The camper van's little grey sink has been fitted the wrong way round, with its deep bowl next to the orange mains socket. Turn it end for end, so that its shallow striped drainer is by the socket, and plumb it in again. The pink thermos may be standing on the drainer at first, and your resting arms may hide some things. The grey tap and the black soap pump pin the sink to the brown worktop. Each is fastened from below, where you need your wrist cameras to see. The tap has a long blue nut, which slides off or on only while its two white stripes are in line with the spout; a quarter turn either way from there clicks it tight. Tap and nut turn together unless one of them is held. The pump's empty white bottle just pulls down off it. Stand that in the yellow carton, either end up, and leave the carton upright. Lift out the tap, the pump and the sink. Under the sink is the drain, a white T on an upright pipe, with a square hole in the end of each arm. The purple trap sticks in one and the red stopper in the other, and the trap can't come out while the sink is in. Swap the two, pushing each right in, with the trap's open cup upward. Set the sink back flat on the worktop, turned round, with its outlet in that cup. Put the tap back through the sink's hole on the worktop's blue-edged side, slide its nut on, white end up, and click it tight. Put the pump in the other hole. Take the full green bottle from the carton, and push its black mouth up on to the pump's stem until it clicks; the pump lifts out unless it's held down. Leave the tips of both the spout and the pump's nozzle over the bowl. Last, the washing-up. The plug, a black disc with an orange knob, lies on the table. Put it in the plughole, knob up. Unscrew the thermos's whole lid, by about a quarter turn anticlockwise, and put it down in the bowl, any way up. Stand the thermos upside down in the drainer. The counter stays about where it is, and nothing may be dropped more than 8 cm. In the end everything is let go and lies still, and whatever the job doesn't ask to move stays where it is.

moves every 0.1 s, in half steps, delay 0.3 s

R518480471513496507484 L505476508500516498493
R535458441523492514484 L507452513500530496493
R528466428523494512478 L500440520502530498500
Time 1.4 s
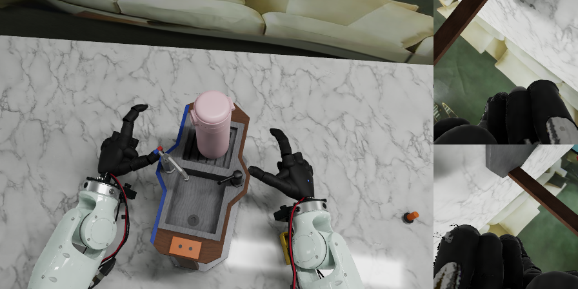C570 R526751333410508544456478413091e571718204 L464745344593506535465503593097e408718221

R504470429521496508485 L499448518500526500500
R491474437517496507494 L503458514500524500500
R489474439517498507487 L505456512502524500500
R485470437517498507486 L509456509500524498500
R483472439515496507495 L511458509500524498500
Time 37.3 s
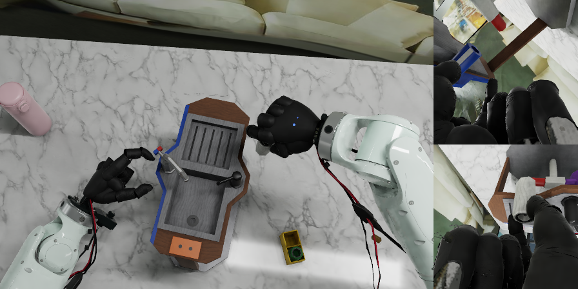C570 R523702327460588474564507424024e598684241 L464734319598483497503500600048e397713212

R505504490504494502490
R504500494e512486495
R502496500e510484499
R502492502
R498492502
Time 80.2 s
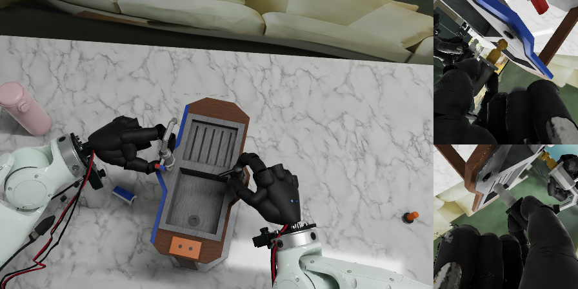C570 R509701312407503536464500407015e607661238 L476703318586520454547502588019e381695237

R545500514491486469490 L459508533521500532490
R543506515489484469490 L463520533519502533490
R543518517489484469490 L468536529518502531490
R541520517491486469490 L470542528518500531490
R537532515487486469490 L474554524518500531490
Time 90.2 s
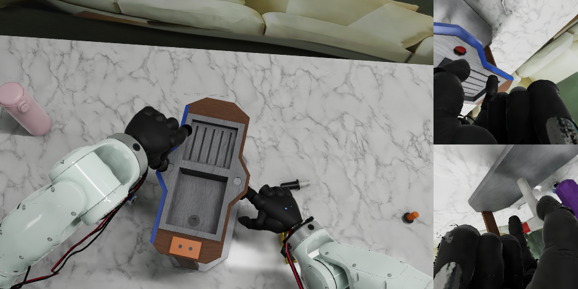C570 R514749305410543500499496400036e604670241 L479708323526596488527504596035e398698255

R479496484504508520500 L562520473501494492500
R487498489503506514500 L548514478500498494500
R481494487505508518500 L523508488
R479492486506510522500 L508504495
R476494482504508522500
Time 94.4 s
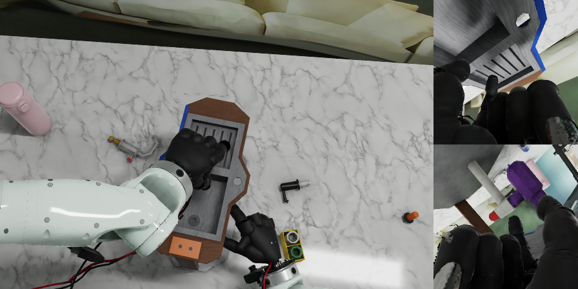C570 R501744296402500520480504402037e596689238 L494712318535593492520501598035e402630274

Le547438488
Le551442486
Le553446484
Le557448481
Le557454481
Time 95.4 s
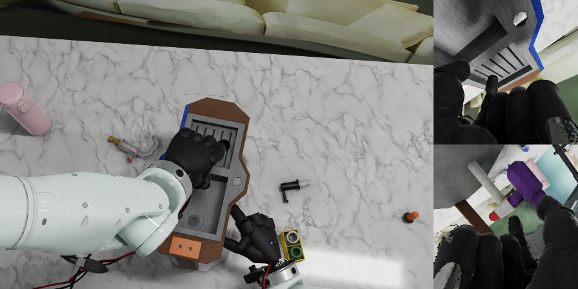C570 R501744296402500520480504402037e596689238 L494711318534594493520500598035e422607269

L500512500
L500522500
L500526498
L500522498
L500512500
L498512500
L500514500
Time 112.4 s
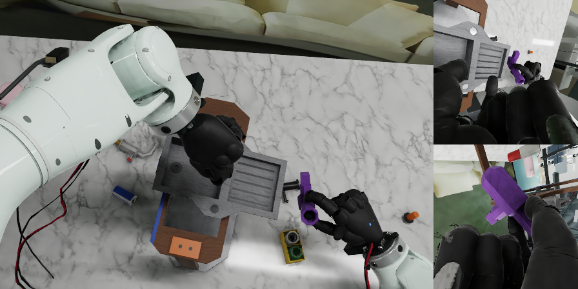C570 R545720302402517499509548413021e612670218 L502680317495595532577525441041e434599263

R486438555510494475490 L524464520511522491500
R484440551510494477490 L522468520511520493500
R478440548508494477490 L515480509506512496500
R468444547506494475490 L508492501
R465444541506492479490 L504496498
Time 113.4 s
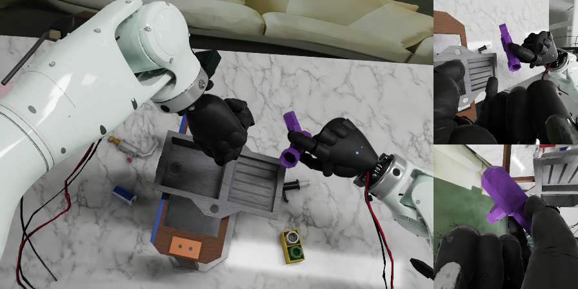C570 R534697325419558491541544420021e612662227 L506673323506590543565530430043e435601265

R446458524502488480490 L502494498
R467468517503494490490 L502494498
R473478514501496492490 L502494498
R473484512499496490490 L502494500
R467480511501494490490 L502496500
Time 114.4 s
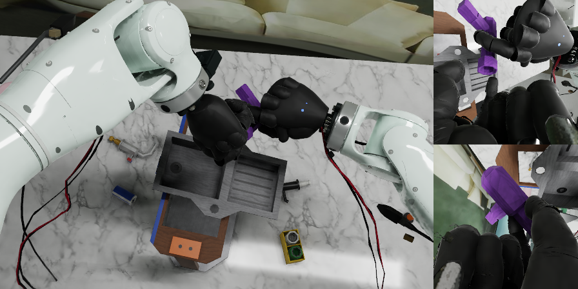C570 R516687332438576481561532427021e605658243 L507672323507590543565529429043e433602266

R487488507500498496490
R489490507500498496490
R494492504
R498496502
hold
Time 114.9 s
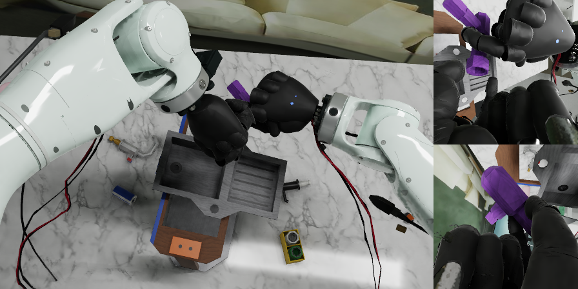C570 R512685333441578480563530428021e603657246 L507672322508590543565528429043e432603267

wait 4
L500510502502500500500
L500518504504500500500
L500522504504500500500
L498520504504500500500
L498518504
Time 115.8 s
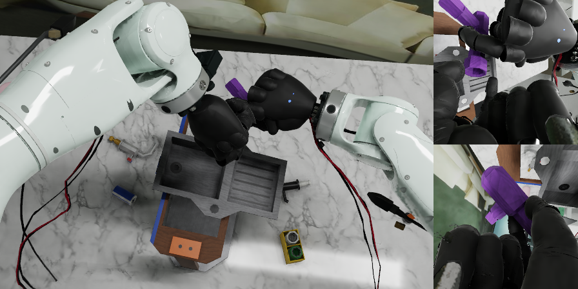C570 R512684333441578480563530429021e603657247 L507673323508589545565529430043e432603267

L498516506
L499516508
L499514508
L500510504500500500460
L500506502500500500460
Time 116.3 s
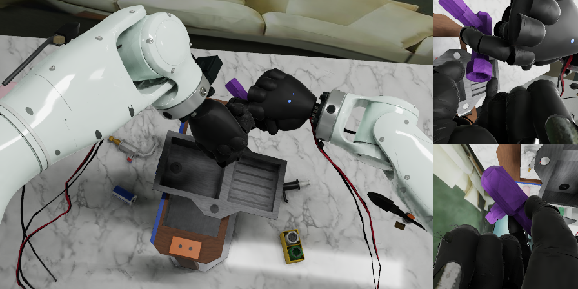C570 R512684333441578480563530429021e603657247 L507677324508588546565530430043e431603267

L500502502500500500477
L500502502500500500477
L500502502500500500477
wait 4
R498498498500500500514
hold
hold
R502500502500500500491
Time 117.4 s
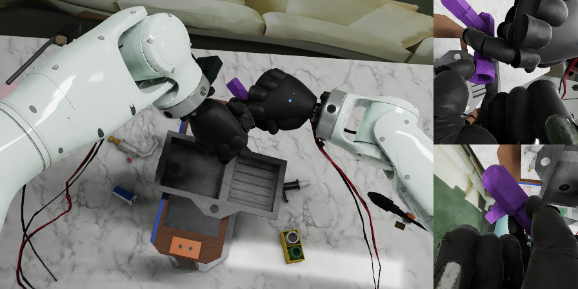C570 R512685334441578480563529428021e603657247 L507678324508589546565530430027e432604268

R504500502500500500489
R502500502500500500495
hold
R502502502
R502502502
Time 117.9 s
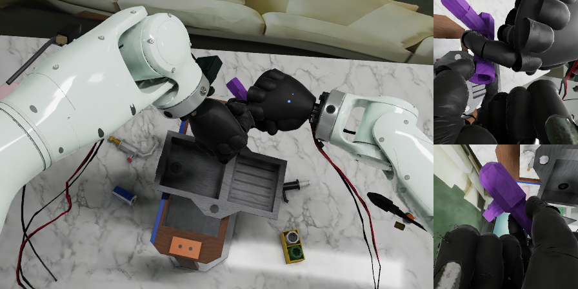C570 R512684333441578480564530429022e603657247 L507678325508588546565530430027e432604268

R502502502500502500520
R502502502500502500520
R502502502500500498511
R504502502
R504502502
R504502502
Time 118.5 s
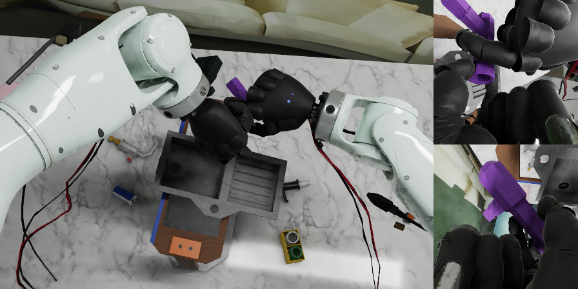C570 R512684333441578480564530429039e603657247 L507678325508588546565530430027e432604268

R504502502
R512490505
R521476508
R527466512
R527466512
R519482507504506506500 L500500500493492491490
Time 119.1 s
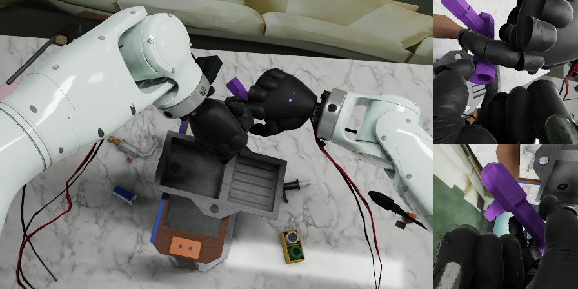C570 R514682334442579479564529429039e603656246 L507678325508588546565530430027e431604268

R508494501507508509500 L500500500484484479490
R504508494507508511500 L494502502480480474490
R504508494507510511500 L494502502480480474490
R504510494507510511500 L496502500482480473490
R502508494509508511500 L498502500482480473490
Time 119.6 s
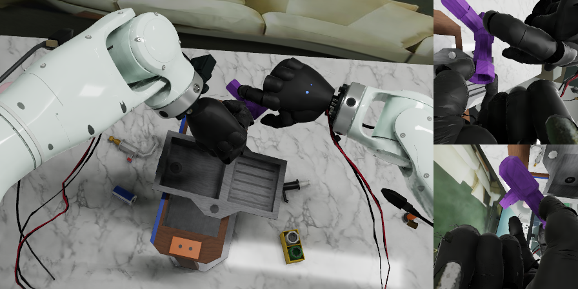C570 R517677335436576486559536428039e605656243 L507677324515591539574516434027e427606269

R502510494507508511500 L498502500480480474490
R504508494507508511500 L498502500480480474490
R504508494507508509500 L496504500482480473490
R504510494507510509500 L496504500482482473490
R501510492507510511500 L496502500480482472490
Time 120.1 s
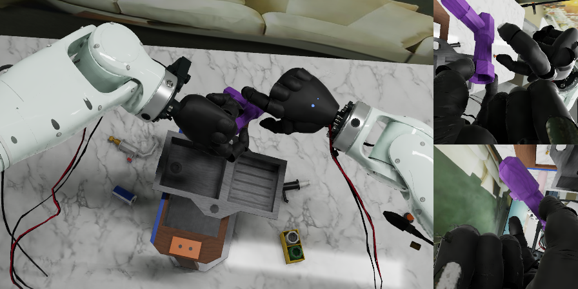C570 R518678334428569497549548427039e608659238 L507677325530591528585487448027e416612271

R501510492507508511500 L498502500480480474490
R501512492507508511500 L496504500480480474490
R502512494507508511500 L498502498480480474490
R502514494507508509500 L496504500480480474490
R502512494507508509500 L498504498480482474490
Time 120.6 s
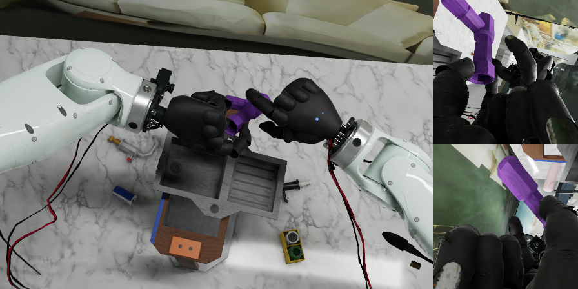C570 R519678333422561509537558427039e609661234 L507677325548586520586460467027e406619272

R501512492507508511500 L496504500480480474490
R501512492507508511500 L498504500480480474490
R502514494507508511500 L498504498480480474490
R502512494507508511500 L498506498480480474490
R500514494507508509500 L498506496480482474490
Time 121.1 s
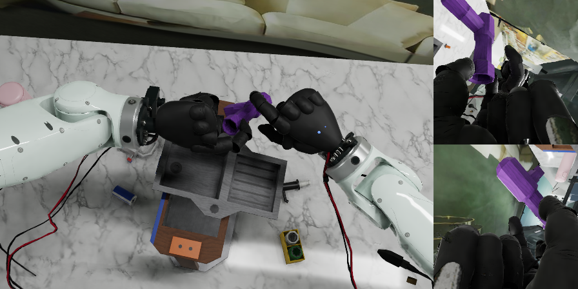C570 R519679332417552519526567430039e610663231 L507677325564575516577437491027e399627272

R499514492507508509500 L498506498480482474490
R497514492507508511500 L498506498480480476490
R497514492507508511500 L498506498480480476490
R498512494507508511500 L500504496480482474490
R498512494507508511500 L500504496480482474490
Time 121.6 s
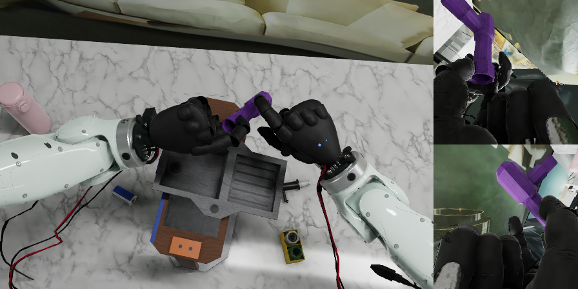C570 R520680332414542530513574435039e610666230 L507677325577561517559421515027e394636272

R498514494507508511500 L500506496480482474490
R498514494507508511500 L500506496480482474490
R498514494507508509500 L500506496480482474490
R498514496507508509500 L500504496480482474490
R500514496507508511500 L500506496480482474490
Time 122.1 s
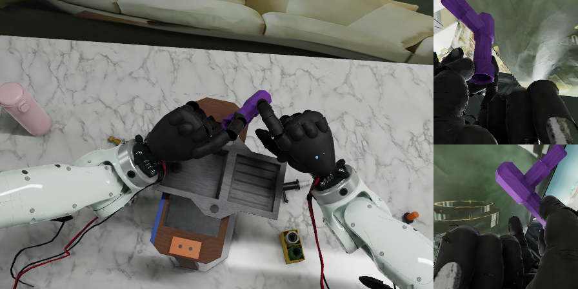C570 R520681331413530540500580440039e608671231 L507677325586545522535414537027e392646272

R500514496507508511500 L502506496482482473490
R498510498502506506500 L504506494489490485490
R498508498 L506504494496498494490
hold
hold
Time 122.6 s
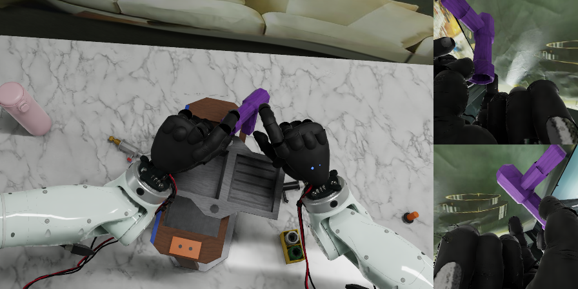C570 R520682330414520547490584446039e606675233 L506678325591530530511416553027e393655273

hold
hold
hold
hold
hold
R491502509504502498500
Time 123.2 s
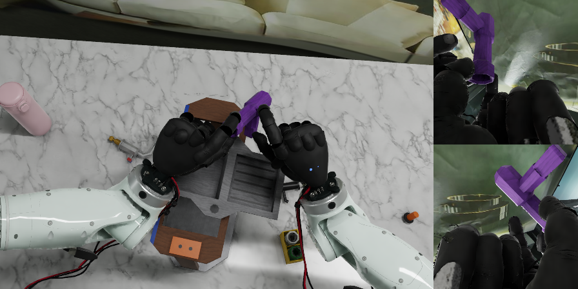C570 R520683330414520547490583446039e606676233 L507678325591530530510416554027e393657273

R483502515506504494500
R481504516506506494500
R487500511506504496500
R487502509
R489502509
R489502509
R489502509
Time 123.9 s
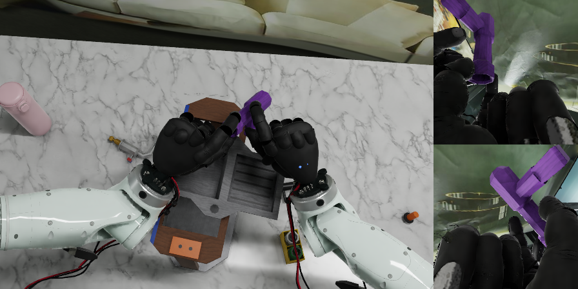C570 R516684332416521551491586450039e604678236 L507678325591530530510416554027e393657273

R489502509
R493502507500500498460
R498500504500500498460
R500502502500500498482
R500502502500500500482
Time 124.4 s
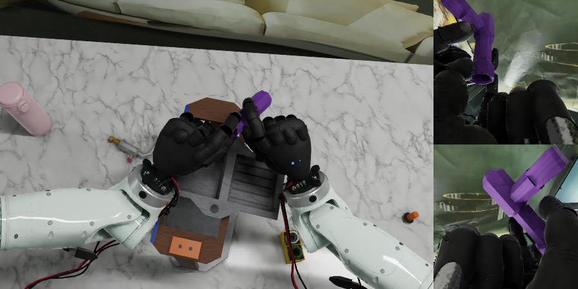C570 R513684334416521551491586450021e602679238 L507678325591530530510416554027e393657273

R500502502500500500482
hold
hold
hold
hold
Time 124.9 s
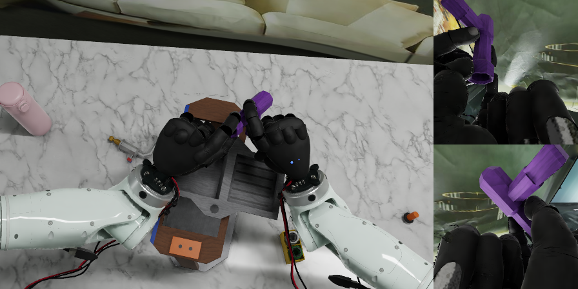C570 R513684334416521551491586450021e602679239 L507678325591530530510416554027e393657273

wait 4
L500500500500500500514
hold
hold
L500502500498500500490
L500502500498500502488
L498500500500500502494
L496500504
L496500504
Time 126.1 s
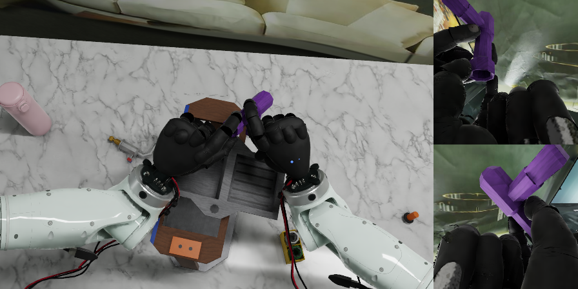C570 R514684334416521551491586450021e602679239 L507678324591530529510417554028e393657273

L496500504
L496502504500498500522
L496502504500498500522
L498502504500498500512
L498506502
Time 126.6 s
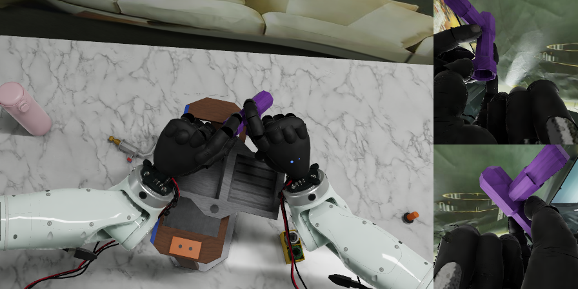C570 R513684334416521551491586450021e602679239 L507678324591530529511416554034e393656273

L498506502
L498508502
L500508500
L473500494496500500500
L449492486494500500500
L439496493480502504500
L446504498468506507500
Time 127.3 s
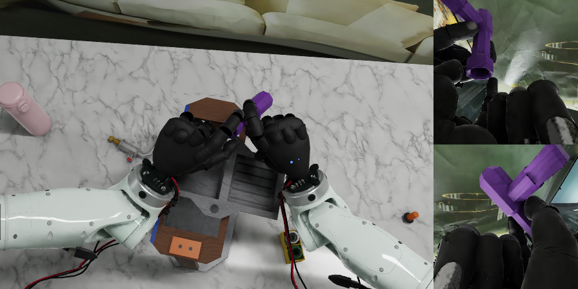C570 R513684334416521551491586450021e602679239 L505677324591530529510416553045e390655271

R530504496492500503490 L454502502470504506500
R559510491484498505490 L460504503474504504500
R575512490482498505490 L466506503476504504500
R573514488481498508490 L466508507474502504500
R571518488479498508490 L468508505474504504500
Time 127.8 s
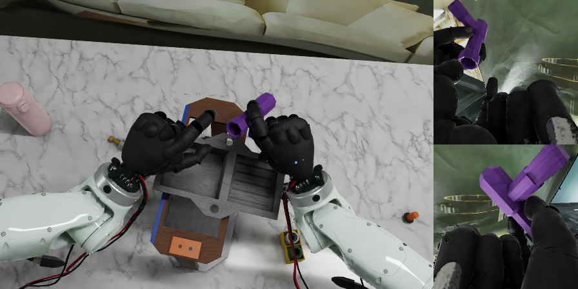C570 R519685333415522549490583445021e604677235 L494676322591538517516430569045e380649261

R569520488479498510490 L468508505476504504500
R565528489479498512490 L467510509474502504500
R563536487479500516490 L467512509472502504500
R557540489481500514490 L469510509474504504500
R550550492481500516490 L467512511476502502500
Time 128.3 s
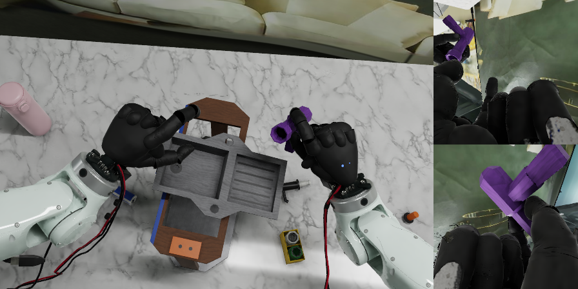C570 R536690330412523542485570430021e611671225 L487678323590543504521448583045e374647252

R548558494479500520490 L467516511474502502500
R542560495481500518490 L469518511474502504500
R536564497483500517490 L471518512476500504500
R530570498485500519490 L471518512474500502500
R528574498483500519490 L471520510474502502500
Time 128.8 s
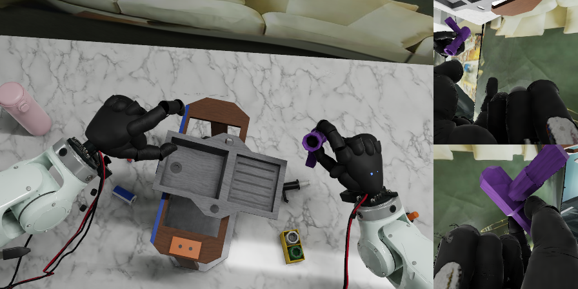C570 R549701328409515538476554420021e612670221 L480681324589545490526468591045e370645247

R520576498483498519490 L471524512474500502500
R512576501485498519490 L471528512474500502500
R508580501485498519490 L473530512474500502500
R496578500483496517490 L473532512474498502500
R484578499481494516490 L475536510472498502500
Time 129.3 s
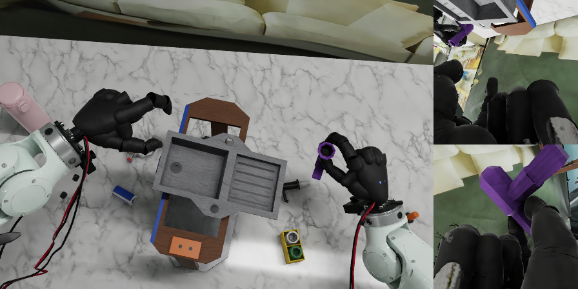C570 R554718328406503535468538413021e609676224 L474685327588542479527490596045e370645245

R478574500483492515490 L475538510472498500500
R462564499483492511490 L477542508474496500500
R448554500483492507490 L476550506474494500500
R440544499483490507490 L478552504474494500500
R436532497484492503490 L478554504474492498500
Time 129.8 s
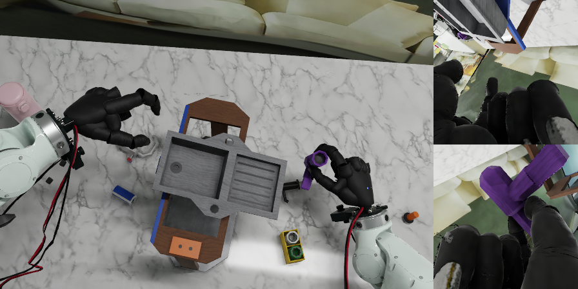C570 R550735328405494531469521407021e603685229 L468692329589537472526512596045e371644247

R429522496486492501490 L480556502474490496500
R423512496486490501490 L482558499474490496500
R424504498488492499490 L484558495474490496500
R423498496490494497490 L485560493476488496500
R421496494488492497490 L485560493476488496500
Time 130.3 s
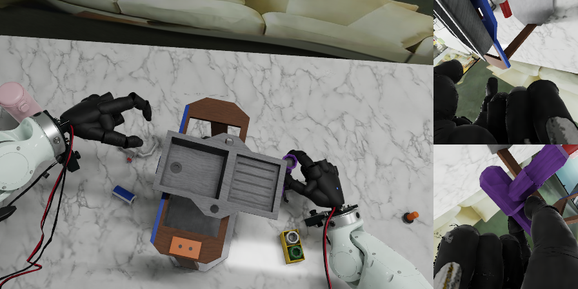C570 R534744327403496524475506403021e600689232 L463703331592527472519531593045e372646249

R452494498494494498490 L487568489471486494500
R482494501 L489576487467484493500
L495582484463482491500
L497580484463484491500
L505576482463486491500
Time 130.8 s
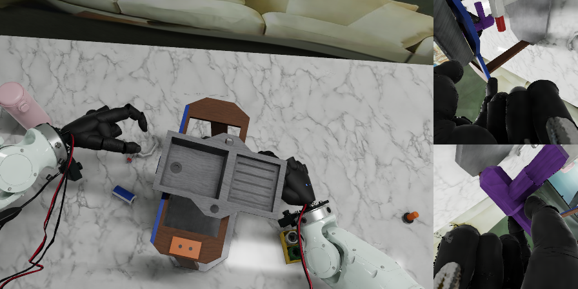C570 R521743326402499521479500402021e598689235 L460716330597515479511550586045e373648251

L509572481463486491500
L519568480463490493500
L523564482461492493500
L529556488461494493496
L533552491461494493500
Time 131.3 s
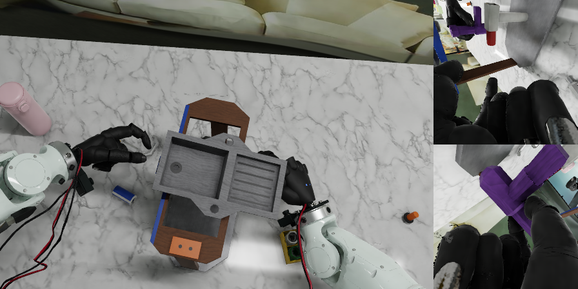C570 R521743326402499520480500402021e598690235 L462731327600501490506574567045e377653257

L540546495461498495500
L544544495460500497500
L548538500462502497500
L550534502462504499500
L549528506464504501500
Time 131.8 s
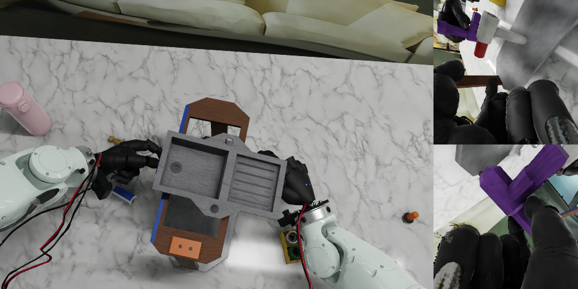C570 R521743327402499520480500402021e598690235 L470742326600493496508592538044e385658266

L545522508470504500500
L537518507476504500500
L520514500488504501500
L516510501490502501500
L516510501486502501500
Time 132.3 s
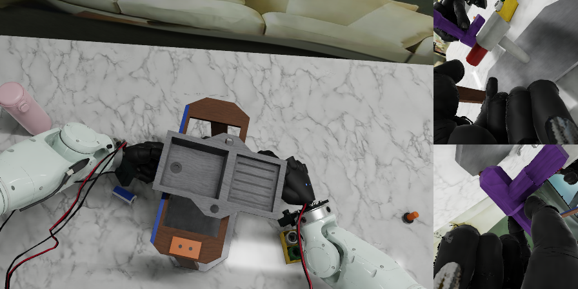C570 R521743327402499520480500402021e598690235 L481747328599491496510599510044e397663275

L520510502486502501500
L518510501490502501500
L514508501490502499500
L514508501490502499500
L514510501490502501500
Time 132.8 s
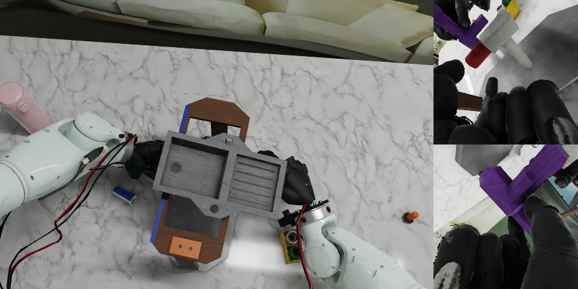C570 R521743327402499520480500402021e598690235 L485749329599491495509600502044e404665278

L512508499492502501500
L506506498
L500504496
L500504496
L500504496
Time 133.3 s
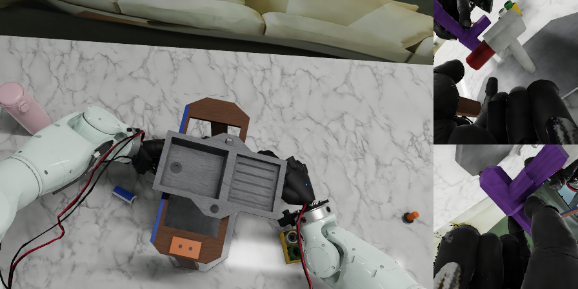C570 R521743327402499520480500402021e598690235 L488750330599491494509599496044e409667280

L500504496
L500504496
L500504496
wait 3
L510500497
L520498496
L526496496498502500500
L522496498
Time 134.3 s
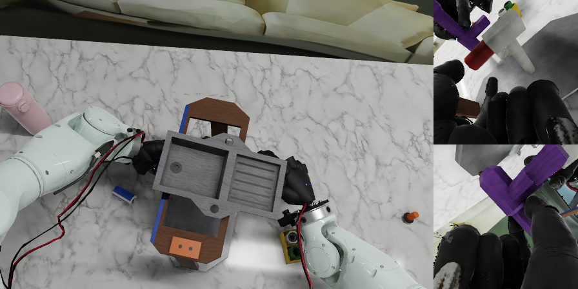C570 R521743327402499520480500402021e598690235 L488750329599491495509599495044e409668280

L514496501
L510498499
L512498499
L518496499
L518496499
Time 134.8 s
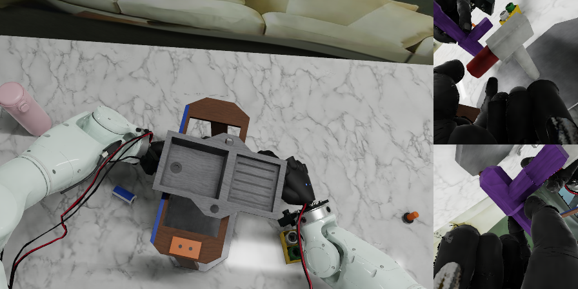C570 R521743327402499520480500402021e598690235 L492750329599491494509599494044e411668281

L512498499500500500460
L504500500500500500460
L502500500500500500484
L502500498500500500484
L502500498500500500484
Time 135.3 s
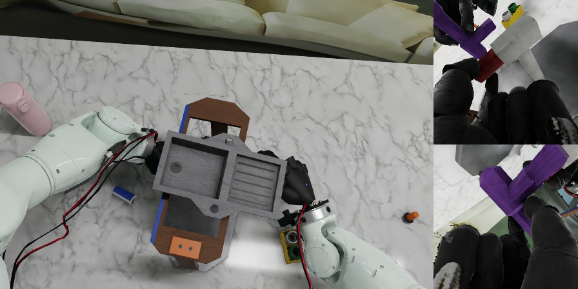C570 R521743327402499520480500402021e598690235 L495749329599491494509599494019e412668281

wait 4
L500498500506502500490
L498494500512502497490
L498496500508500497490
hold
hold
hold
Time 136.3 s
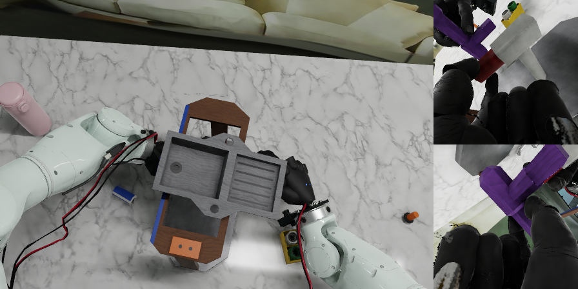C570 R521743327402499520480500402021e598690235 L495749329599490493510600499019e411667281

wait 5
L500500502
L502500504
L502500506502498500490
L503500508
L501500512
L501498516
L501498514
